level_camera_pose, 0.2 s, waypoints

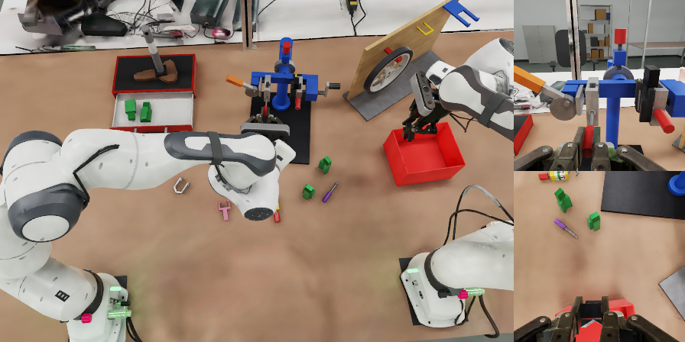R 444 1000 592, -34 94 -1, -6 -2 100, 25. L 18 954 613, 7 26 96, 100 0 -7, 13. Camera 1267, -1 91 41, 100 1 0
R611750398466594499494498600025 L504738403507526596600500493013

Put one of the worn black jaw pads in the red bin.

R618755399467594498492499600000 L504738403507526596600500493000
